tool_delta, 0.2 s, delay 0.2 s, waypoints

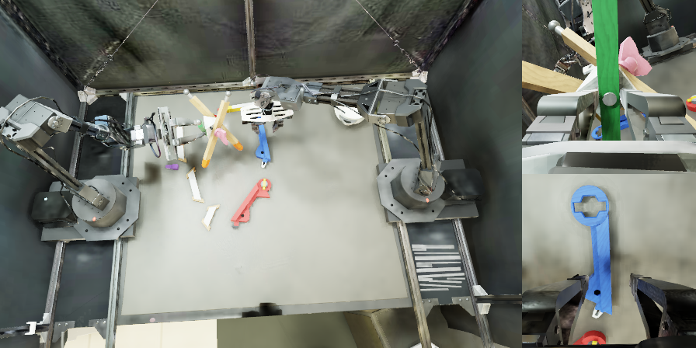R 6 954 497, -2 100 0, 99 2 14, 41. L -180 854 451, 99 -2 14, 13 39 -91, 20. Camera 1022, -1 94 34, 100 1 0

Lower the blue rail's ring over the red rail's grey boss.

R497490514497499497501 L498503479506495516480
